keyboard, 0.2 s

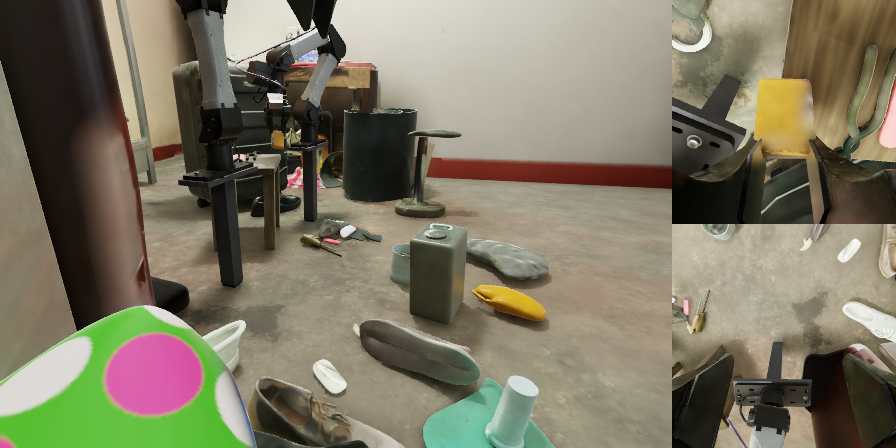R -36 -119 758, 45 88 -14, -31 1 -95, 87. L -203 136 1287, 4 94 -33, -97 -4 -23, 29. Camera 490, 0 34 94, 100 0 0

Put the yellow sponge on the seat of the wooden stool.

L> a15 w12 k3 e5 l2 x29
